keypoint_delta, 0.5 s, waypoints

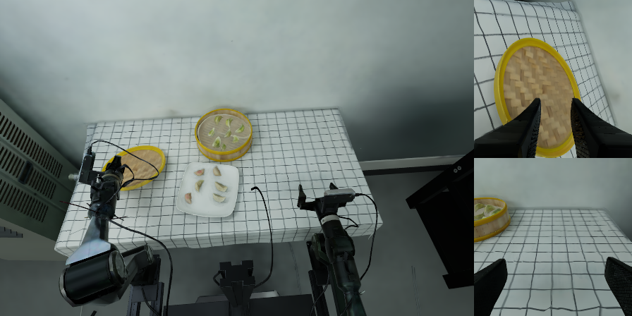R 257 758 376, -5 27 96, 100 -1 6, 99. L -439 742 437, -35 66 67, 30 -60 74, 28. Camera 916, -1 83 55, 100 2 0

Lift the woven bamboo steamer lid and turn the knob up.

R500500500 L528557438497457525538506520
